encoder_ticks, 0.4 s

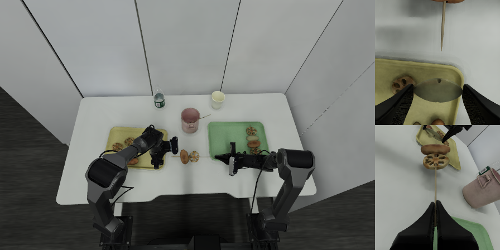R joints -5 115 -32 -81 -64 -27, 294 -135 66, 31 86 -40, 81 -2 59, 1. L joints -30 107 -67 2 53 60, 302 140 62, 3 -1 -100, -100 1 -3, 68. Camera -96 30 1034, 50 -2 -86, -2 -100 2
1986,3351,1681,1125,1322,1744,1,1712,3262,1288,2070,2646,2734,68

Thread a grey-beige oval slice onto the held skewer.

1986,3351,1681,1125,1322,1744,0,1702,3271,1267,2064,2662,2745,66
